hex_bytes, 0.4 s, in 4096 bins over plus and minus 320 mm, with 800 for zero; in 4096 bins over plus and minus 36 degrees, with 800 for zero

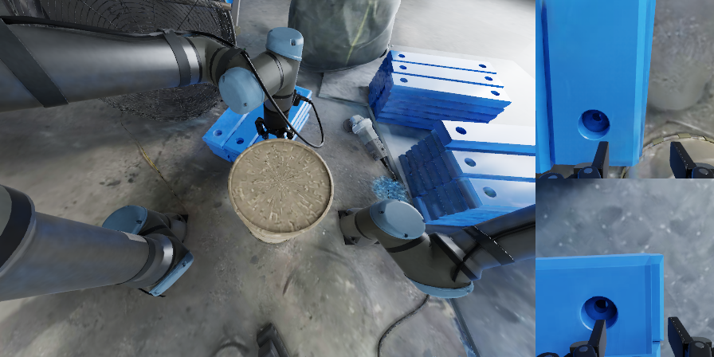R 1138 382 345, 2 100 -1, 100 -2 -8, 55. L 29 466 357, -1 100 -3, 90 -1 -44, 54. Camera 630, 1 91 42, 100 -1 0

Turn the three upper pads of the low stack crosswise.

7FE7FD7D78008008006187F67E88107FF80080E616
